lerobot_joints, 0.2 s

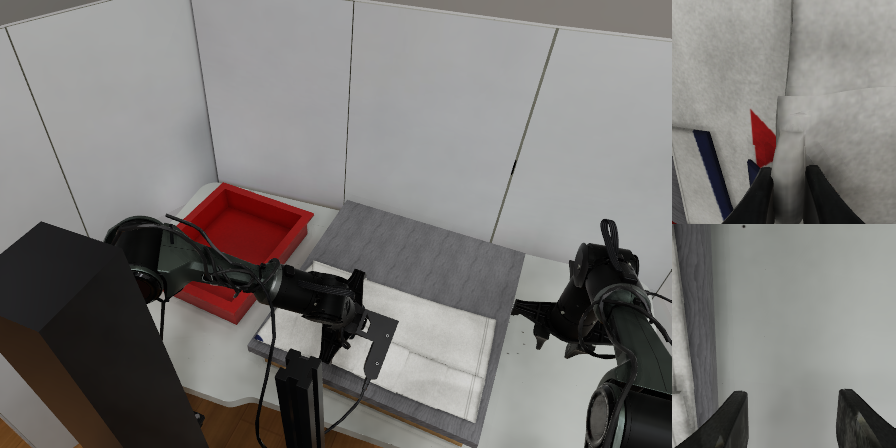R joints 2 83 -63 -2 65 9, 289 -302 206, 13 -2 -99, -9 -100 0, 37. L joints -59 98 -60 35 47 12, 253 38 158, 48 -2 -88, -87 11 -48, 12. Camera -248 -110 899, 68 24 -69, 33 -94 0
{"right_j1.pos": 2.5, "right_j2.pos": 82.6, "right_j3.pos": -62.5, "right_j4.pos": -2.4, "right_j5.pos": 65.1, "right_j6.pos": 8.7, "right_grip.pos": 38, "left_j1.pos": -59.2, "left_j2.pos": 98.3, "left_j3.pos": -59.9, "left_j4.pos": 35.2, "left_j5.pos": 46.6, "left_j6.pos": 12.5, "left_grip.pos": 12}

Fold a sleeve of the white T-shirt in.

{"right_j1.pos": 2.5, "right_j2.pos": 82.6, "right_j3.pos": -62.5, "right_j4.pos": -2.4, "right_j5.pos": 65.1, "right_j6.pos": 8.7, "right_grip.pos": 38, "left_j1.pos": -63.7, "left_j2.pos": 91.8, "left_j3.pos": -61.8, "left_j4.pos": 45.9, "left_j5.pos": 52.8, "left_j6.pos": 4.2, "left_grip.pos": 0}
